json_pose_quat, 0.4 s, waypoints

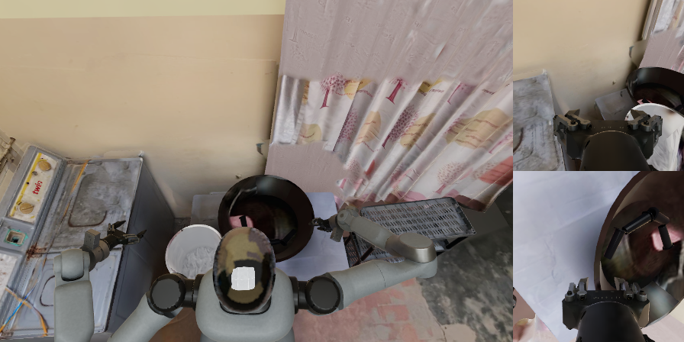R 438 -334 155, 29 35 -89, 26 87 42, 53. L 294 467 447, 74 -30 -60, -36 -93 1, 102. Camera -176 -17 1560, 56 0 -83, 2 -100 2
{"right": {"position": [0.438, -0.334, 0.155], "rotation": [0.115, 0.161, 0.960, 0.199], "gripper": 0.053}, "left": {"position": [0.294, 0.467, 0.447], "rotation": [0.087, 0.879, -0.164, 0.439], "gripper": 0.102}}

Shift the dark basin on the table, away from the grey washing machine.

{"right": {"rotation": [0.115, 0.160, 0.960, 0.199]}, "left": {"position": [0.419, 0.417, 0.407], "rotation": [0.221, 0.880, -0.156, 0.391]}}
